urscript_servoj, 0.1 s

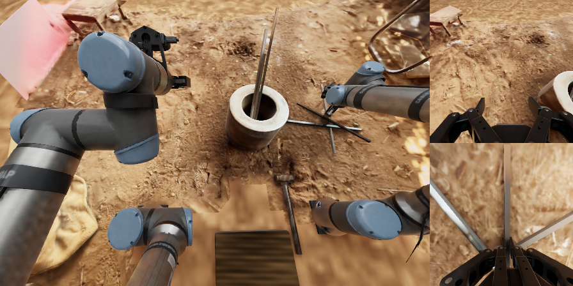R joints -89 -110 -112 -51 86 -45, 519 -542 26, -7 -6 -100, 72 -70 -1, 10. L joints -91 -61 -123 -46 91 -1, 433 260 372, 65 0 -76, 0 -100 -1, 87. Camera 49 124 749, 40 -2 -91, -3 -100 1
servoj([-1.5558, -1.9245, -1.9603, -0.8980, 1.5049, -0.7869]) # right
rq_move(225) # right
servoj([-1.5968, -1.0682, -2.1425, -0.8019, 1.5899, -0.0199]) # left
rq_move(3) # left

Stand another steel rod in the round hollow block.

servoj([-1.5510, -1.8495, -1.9399, -0.9689, 1.5274, -0.7669]) # right
rq_move(254) # right
rq_move(2) # left
